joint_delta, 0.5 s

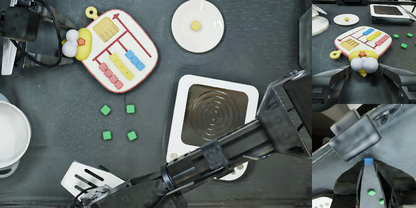R joints 29 41 -22 -1 70 -28, -256 -18 17, 1 0 -100, 52 85 0, 14. L joints 5 19 58 16 -49 -7, -9 59 17, -14 -87 -47, -99 13 5, 51. Camera -114 -1 884, 0 -11 -99, 0 -99 11

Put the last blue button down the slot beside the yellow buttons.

R496479491501532495486 L500500500500500500463
